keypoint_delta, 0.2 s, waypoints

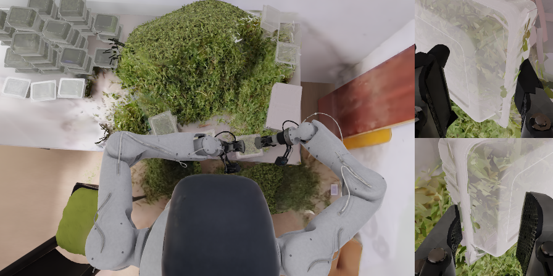R 242 1082 179, -70 71 -10, -70 -71 -10, 41. L 144 1082 161, 70 71 9, -70 70 -10, 42. Camera 1135, -1 98 19, 100 1 0

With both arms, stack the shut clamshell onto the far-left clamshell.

R500493500497497498503504499 L500493501504497501497504500
